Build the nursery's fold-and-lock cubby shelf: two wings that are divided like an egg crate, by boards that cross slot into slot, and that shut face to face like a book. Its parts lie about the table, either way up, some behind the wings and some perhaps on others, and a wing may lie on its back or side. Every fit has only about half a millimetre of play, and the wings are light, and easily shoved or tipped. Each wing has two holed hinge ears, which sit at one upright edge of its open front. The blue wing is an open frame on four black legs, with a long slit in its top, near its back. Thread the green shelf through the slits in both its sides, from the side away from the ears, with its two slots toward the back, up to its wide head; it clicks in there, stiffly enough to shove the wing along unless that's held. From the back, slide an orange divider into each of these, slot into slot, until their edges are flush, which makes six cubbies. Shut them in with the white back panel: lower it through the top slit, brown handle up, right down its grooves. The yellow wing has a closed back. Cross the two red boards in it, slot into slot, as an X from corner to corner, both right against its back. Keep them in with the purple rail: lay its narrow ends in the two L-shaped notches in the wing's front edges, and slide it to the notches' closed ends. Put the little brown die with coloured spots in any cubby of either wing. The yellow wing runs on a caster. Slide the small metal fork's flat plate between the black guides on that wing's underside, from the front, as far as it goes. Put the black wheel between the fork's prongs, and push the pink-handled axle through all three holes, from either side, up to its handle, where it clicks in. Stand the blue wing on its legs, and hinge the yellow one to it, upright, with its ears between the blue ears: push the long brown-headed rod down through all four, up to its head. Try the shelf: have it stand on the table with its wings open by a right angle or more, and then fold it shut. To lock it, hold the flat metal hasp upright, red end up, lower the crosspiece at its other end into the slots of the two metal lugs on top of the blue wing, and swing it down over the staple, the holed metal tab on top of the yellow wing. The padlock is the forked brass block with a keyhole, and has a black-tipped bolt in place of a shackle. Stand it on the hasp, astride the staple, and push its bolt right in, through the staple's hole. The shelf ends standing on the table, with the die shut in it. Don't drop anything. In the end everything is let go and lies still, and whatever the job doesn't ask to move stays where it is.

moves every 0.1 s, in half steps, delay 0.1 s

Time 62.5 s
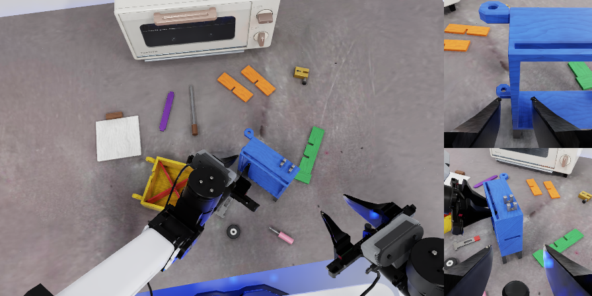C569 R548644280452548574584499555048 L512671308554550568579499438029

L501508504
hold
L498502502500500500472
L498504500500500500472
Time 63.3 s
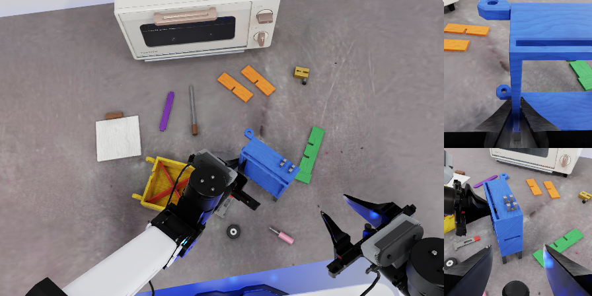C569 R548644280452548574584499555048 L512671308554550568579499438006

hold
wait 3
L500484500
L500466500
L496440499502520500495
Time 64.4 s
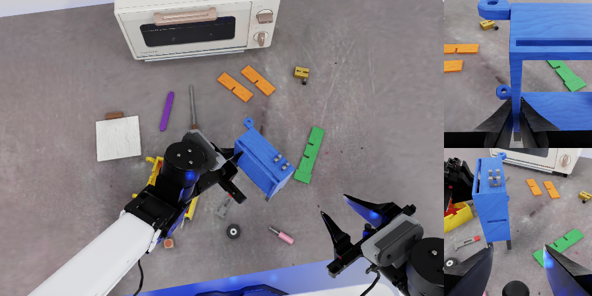C569 R548644280452548574584499555048 L509662310568550553562498422006

L507532491504534499495
L511522493505520497495
L508506499506510497495
L508492501508506497495
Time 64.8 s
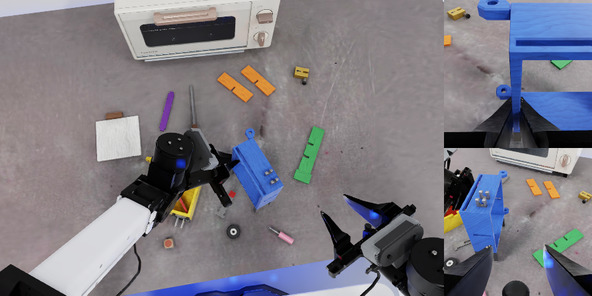C569 R548644280452548574584499555048 L509669308576552540548497412006

L506488501506504497495
L506486501505504497495
L506486501505504497495
L506486501505504497495
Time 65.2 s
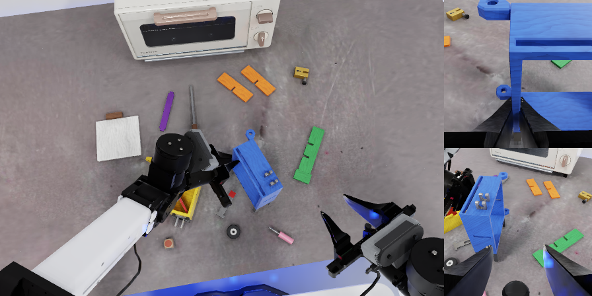C569 R548644280452548574584499555048 L509670309576551539547498412006

L506484501505502497495
L506486501
L504490501
L504494501
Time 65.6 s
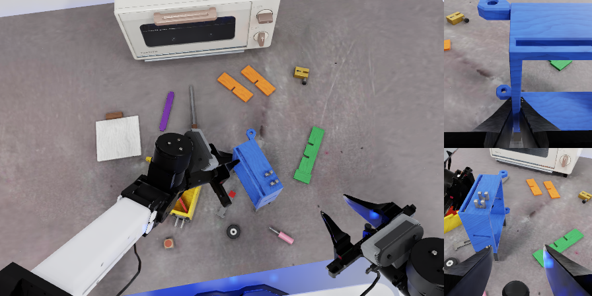C569 R548644280452548574584499555048 L510669309577550540546499411006

L502496498
hold
hold
hold
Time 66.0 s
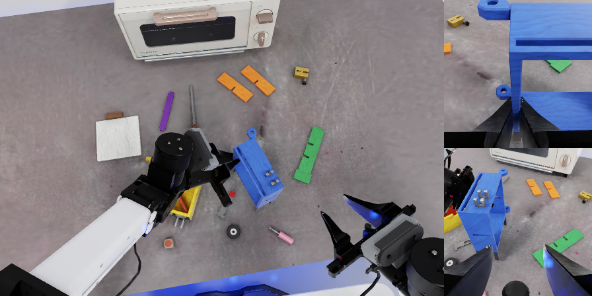C569 R548644280452548574584499555048 L510668309577549540546500411006

hold
L500508500
L500514500
L502518500
L502520500
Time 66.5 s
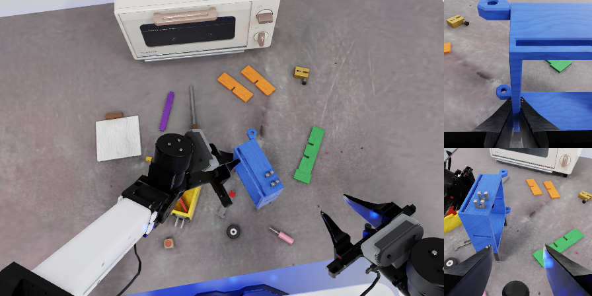C569 R548644280452548574584499555048 L510669309577549540546500411006

L500518500
L500512502
L500506500
L498504500
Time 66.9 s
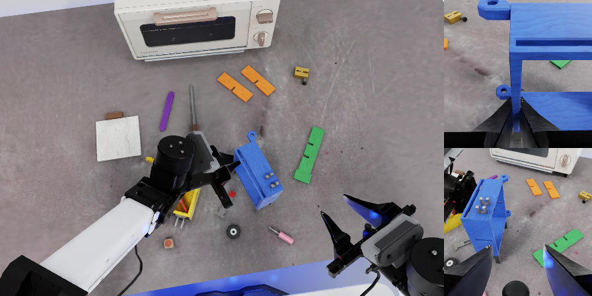C569 R548644280452548574584499555048 L510671309577549540546500411006

L498504502
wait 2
R506486497496504499500
R513472494490508499500
R518490515476522497500
R519520535464534495500
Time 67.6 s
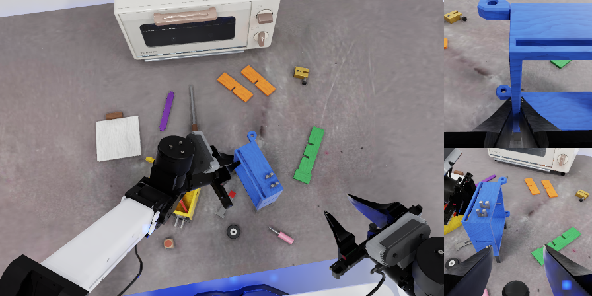C569 R549641280455551573586501552048 L510671309578549540546500411006

R519550549456542494513
R520556557456546494513
R520564559458550494506
R522566560460552495500
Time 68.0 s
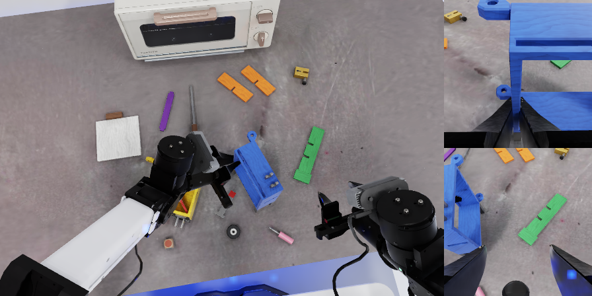C569 R552651289476573564596508527060 L510671309578549539546500411006

R523574556460552495500
R521582553460552495500
R512594542461550493500
R505602535459548492500
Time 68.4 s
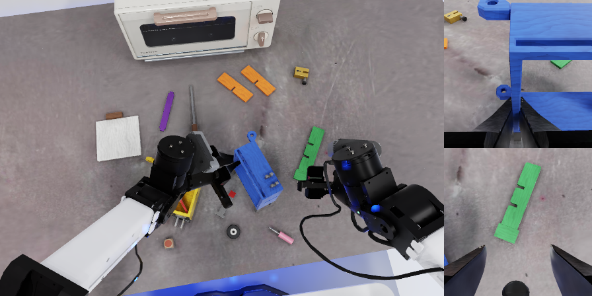C569 R555667299498589545600506494060 L510671309578549539546500411006

R483580520466544495500
R460556509476540499500
R459530502488530500500
R472520498494520499500
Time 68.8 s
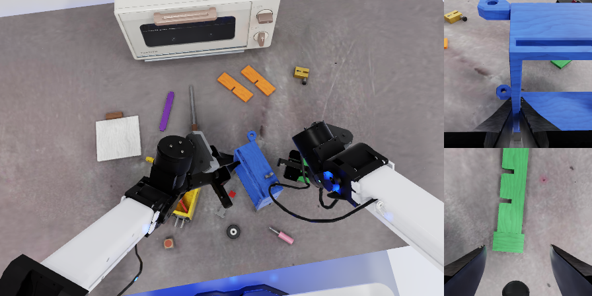C569 R550681303508596526595501468060 L510671309578549540546500411006

R490508499496512497500
R500504498499506496500
R508504499
R508504499
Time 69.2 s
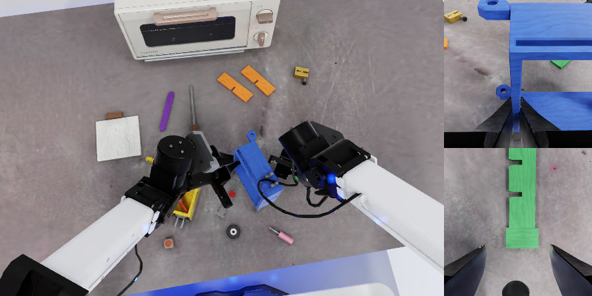C569 R547682303508597524592502462060 L510671309578549540546500411006

R508504499
R508504499
R506502497
R504502499
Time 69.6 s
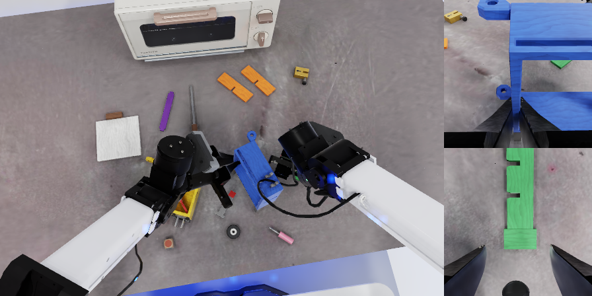C569 R547682303510597524592500462060 L510671309578549540546500411006

hold
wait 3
R500512500
R500524502
R500522502
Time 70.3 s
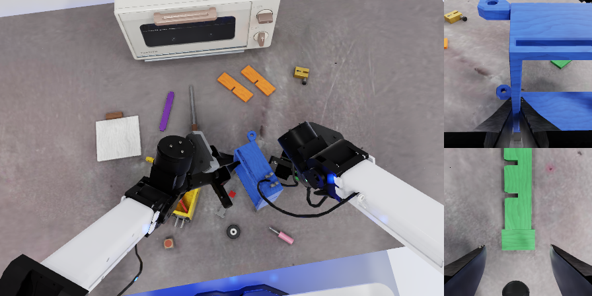C569 R548684303511597523592499462060 L510671309578549540546500411006

R501518504
R499516504
R500518502
R500512502
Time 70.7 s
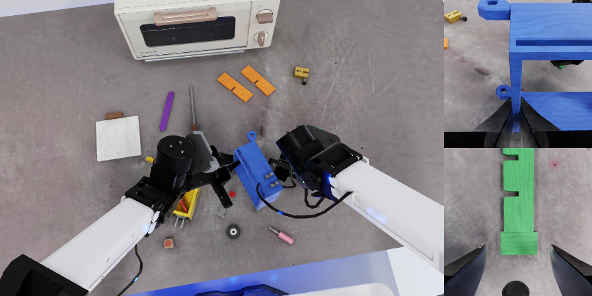C569 R548687303511597523592499462060 L510671309578549540546500411006

R499512504
R499514504
R502516502
R502510502
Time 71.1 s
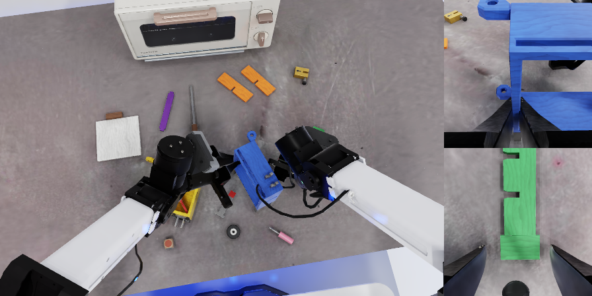C569 R548689303511597523592499461060 L510671309578549540546500411006

R500504500
R498502500500498502465
R500502498500498500465
R500504498498498500480
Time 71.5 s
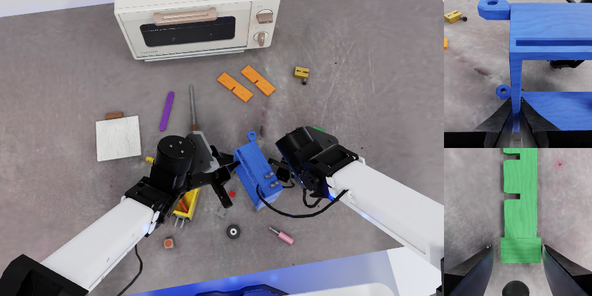C569 R548690304510597524592500461041 L510671309578549540546500411006

R500504498498500500489
R501502496498500500489
R500502498498500500489
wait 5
R503486496
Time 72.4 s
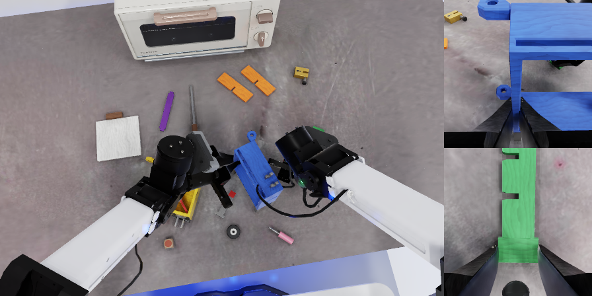C569 R548690304510597524592500462037 L510671309578549540546500411006

R507470493500500498490
R540456475502500486490
R565444467509500477490
R581442442509494467490
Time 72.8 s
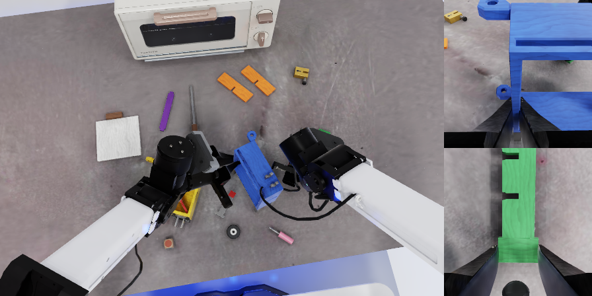C569 R552686300515596522592494462037 L510671309578549540546500411006

R579440424507488465490
R527442407501468480490
R478448398495452495490
R453458390489442505490
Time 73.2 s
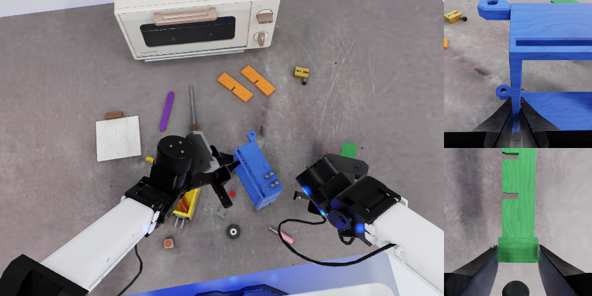C569 R562676284527593526595480475037 L510671309578549540546500411006

R449464384485442508490
R453470385486440512490
R459476385490438517490
R461484406495442524490
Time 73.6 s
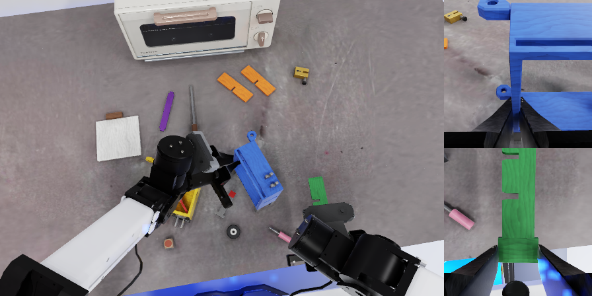C569 R552670262511596525597485516037 L510671309578549540546500411006

R456488427496448526490
R455490478501466522490
R455492516502480516490
R468492530505490511490
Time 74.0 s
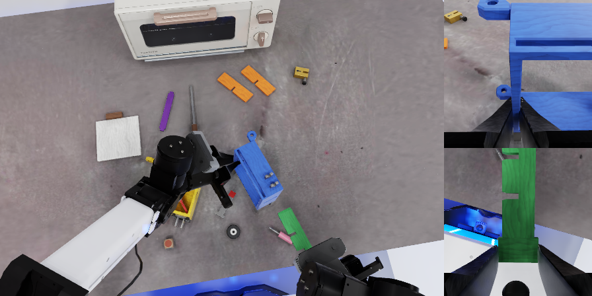C569 R545669251493597522590496544037 L510671309578549540546500411006

R474490525505494509490
R482488516503498508490
R487488508503500508490
R487488506503500508490
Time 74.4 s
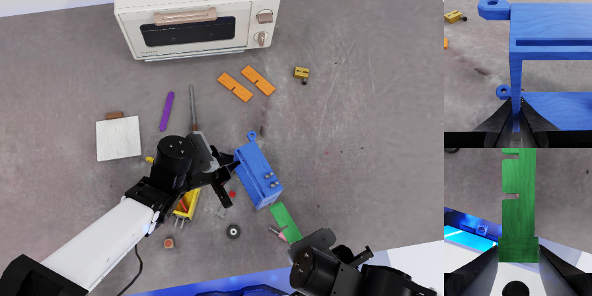C569 R543669254491597522588497547037 L510671309578549540546500411006

R489488507503500506490
R489488505505500507490
R489488505505500507490
R493492505503500506490
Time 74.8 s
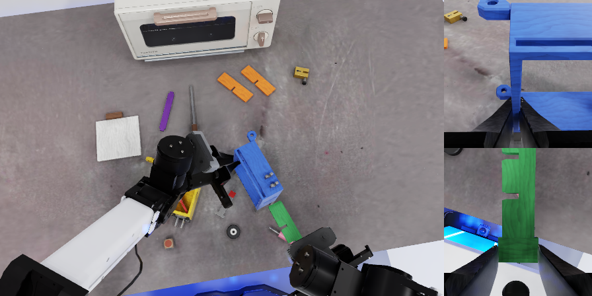C569 R542669254490597522588498547037 L510671309578549540546500411006

R495494505
R498496502
hold
hold
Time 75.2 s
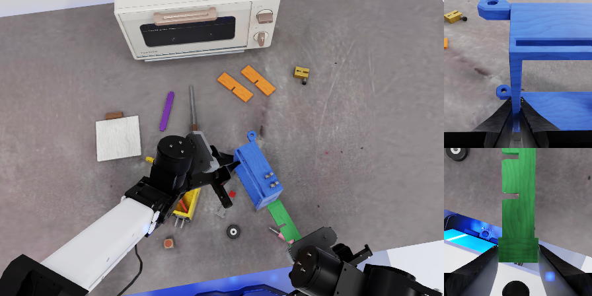C569 R541668254488597523588500547037 L510671309578549540546500411006

hold
R500500502500500498490
R497498504503498494490
R499498504503498492490
R501498504503498492490
R504498503503498494490
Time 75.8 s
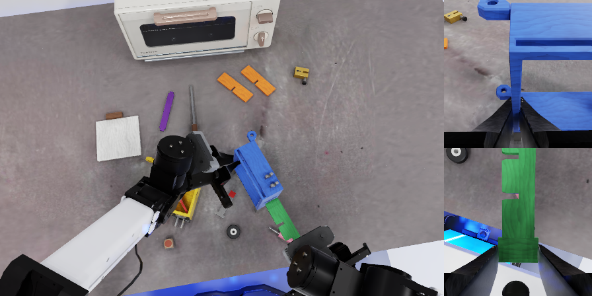C569 R541667255490597524588497547037 L510671309578549540546500411006

hold
hold
hold
hold
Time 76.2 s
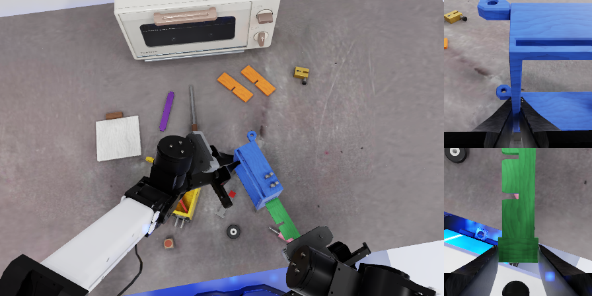C569 R541667255491597525588496548037 L510671309578549540546500411006

hold
hold
hold
R498502502
R496500501502500498490
